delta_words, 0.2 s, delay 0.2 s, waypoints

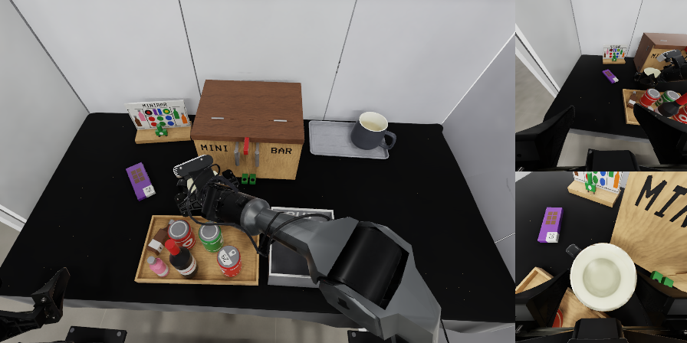R -134 575 344, -32 75 57, 86 -1 51, 97. L -365 440 95, -6 53 85, 100 -2 8, 99. Camera 638, 0 82 57, 100 0 0

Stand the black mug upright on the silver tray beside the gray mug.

R up 5 away 6 cw 1 tipleft 1 close 22 L right 0
